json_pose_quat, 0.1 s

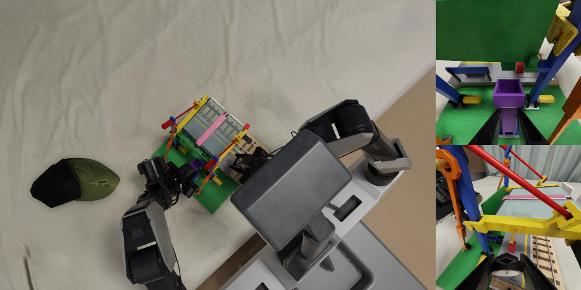R 279 -33 134, 71 27 -65, 36 -93 1, 33. L 355 84 78, 6 -60 -80, -100 -10 0, 19. Camera 207 104 1060, 15 -14 -98, -67 -74 0
{"right": {"position": [0.279, -0.033, 0.134], "rotation": [0.073, -0.894, -0.167, -0.409], "gripper": 0.033}, "left": {"position": [0.355, 0.084, 0.078], "rotation": [0.214, 0.702, -0.637, 0.236], "gripper": 0.019}}

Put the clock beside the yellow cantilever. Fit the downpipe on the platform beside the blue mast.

{"right": {"position": [0.279, -0.033, 0.135], "rotation": [0.074, -0.893, -0.163, -0.412], "gripper": 0.000}, "left": {"position": [0.355, 0.079, 0.078], "rotation": [0.212, 0.704, -0.635, 0.238], "gripper": 0.000}}
